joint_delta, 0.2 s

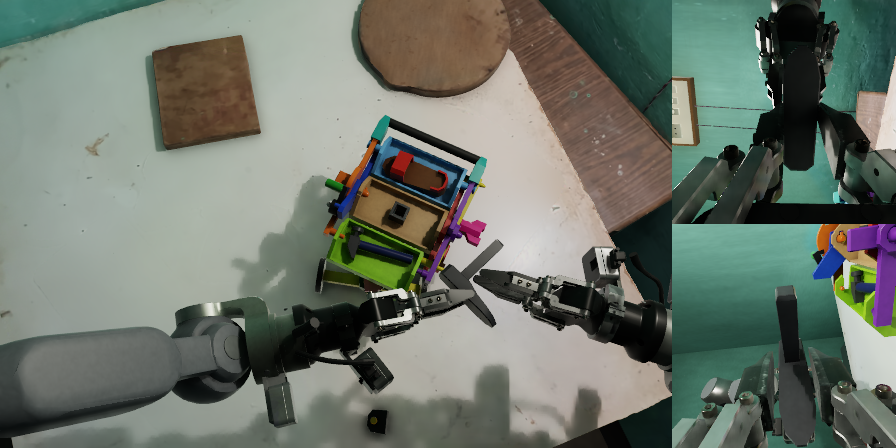R joints -24 17 -42 115 138 -25 -27, 372 -21 232, 26 96 1, 1 0 -100, 27. L joints -40 -31 121 -120 32 -5 -47, 348 6 230, 29 -96 1, -2 -1 -100, 24. Camera 183 140 922, 33 2 -94, 6 -100 0

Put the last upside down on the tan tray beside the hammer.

R494477499498492488477501 L500500500500500500500476
